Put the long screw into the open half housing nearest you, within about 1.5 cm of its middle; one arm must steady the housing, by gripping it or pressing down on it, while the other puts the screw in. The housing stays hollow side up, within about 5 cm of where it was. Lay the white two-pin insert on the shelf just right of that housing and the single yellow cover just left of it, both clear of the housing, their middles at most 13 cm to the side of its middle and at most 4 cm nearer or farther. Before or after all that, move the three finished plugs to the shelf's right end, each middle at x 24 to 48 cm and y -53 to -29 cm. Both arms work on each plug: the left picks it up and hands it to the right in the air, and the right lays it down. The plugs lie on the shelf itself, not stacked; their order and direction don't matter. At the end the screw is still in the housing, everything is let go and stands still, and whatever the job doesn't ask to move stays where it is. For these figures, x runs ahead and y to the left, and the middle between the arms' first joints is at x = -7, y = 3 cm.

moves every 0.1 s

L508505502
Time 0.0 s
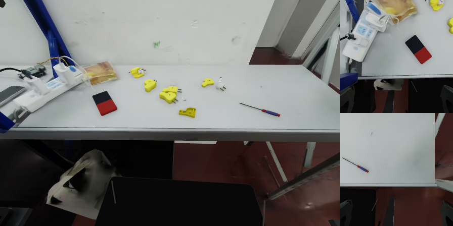C546 R613511318502589546600499499090 L418512326503588548600500495090

L516511504499501500500
L527518507498501500500
L532523511
L527520512499498501500
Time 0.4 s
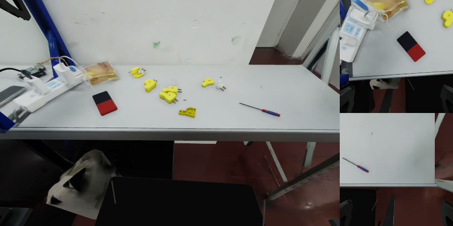C546 R613511318502589546600499499090 L427518326505590544600500490090

L527519513500497500500
L528518514501496500500
L532521514501497500500
L534524514500497501495
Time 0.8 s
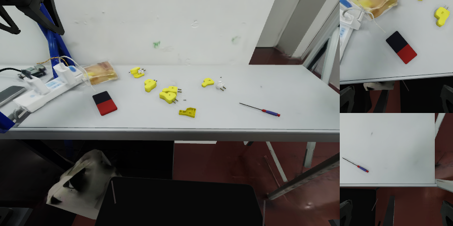C546 R613511318502589546600499499090 L435524328505590543599500490090

L534524515500497501495
L533524515501497500500
L533524515501497500500
L533523515
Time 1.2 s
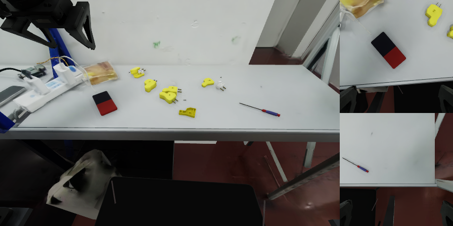C546 R613511318502589546600499499090 L448533332504592540599500489085

L534524515501498500500
L535523515501498500500
L535521516501498500500
L536518517
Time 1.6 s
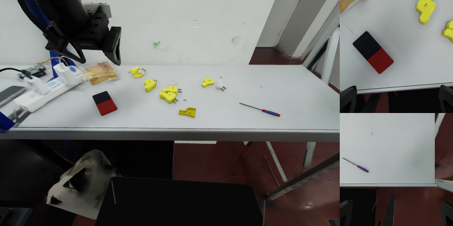C546 R613511318502589546600499499090 L459544335503593537599502488085

L537516517503498499500
L537517517502498499500
L537518517
L536520517501499499500
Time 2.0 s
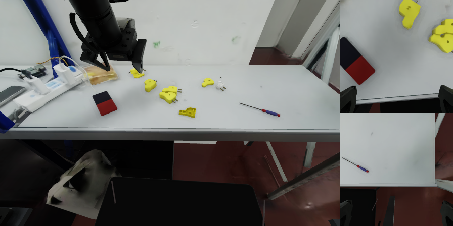C546 R613511318502589546600499499090 L470551338503593536599501487085

L535522515
L535521515
L536523514501499500500
L536523515500499500500
